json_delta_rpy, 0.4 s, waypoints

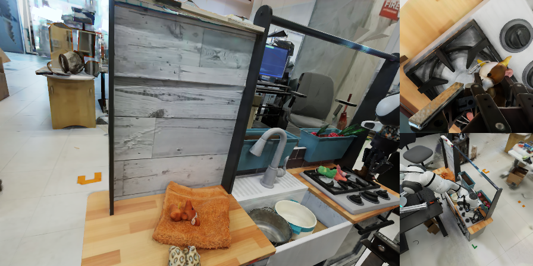R 609 -411 173, 2 -1 -100, -78 62 -2, 31. Camera 270 496 497, 84 -40 -37, -36 -92 16

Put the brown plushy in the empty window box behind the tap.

{"arm": {"position": {"x": 27.7, "y": 111.6, "z": 125.9}, "rotation": {"roll": 3.5, "pitch": -6.5, "yaw": -6.2}, "grip": 0.00}}
